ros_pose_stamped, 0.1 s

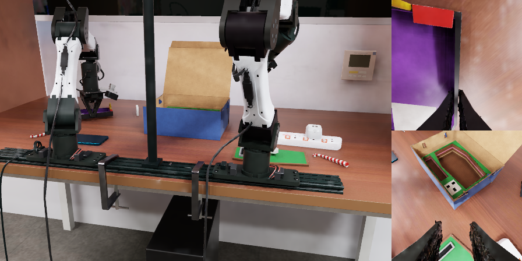R 231 -188 215, 47 57 -67, 77 -63 0, 29. L 400 384 24, -5 -2 -100, -73 -68 5, 4. Camera -749 -257 367, 93 19 -31, 20 -98 1
right_pose: {position: {x: 0.2313, y: -0.1879, z: 0.2153}, orientation: {x: -0.827, y: -0.390, z: -0.365, w: 0.174}}
right_gripper: {position: 0.0288}
left_pose: {position: {x: 0.3996, y: 0.3843, z: 0.0240}, orientation: {x: 0.917, y: -0.398, z: -0.021, w: 0.018}}
left_gripper: {position: 0.0035}

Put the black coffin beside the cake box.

right_pose: {position: {x: 0.2313, y: -0.1879, z: 0.2152}, orientation: {x: -0.827, y: -0.390, z: -0.365, w: 0.174}}
right_gripper: {position: 0.0285}
left_pose: {position: {x: 0.3761, y: 0.3640, z: 0.0728}, orientation: {x: 0.910, y: -0.414, z: 0.001, w: -0.002}}
left_gripper: {position: 0.0000}
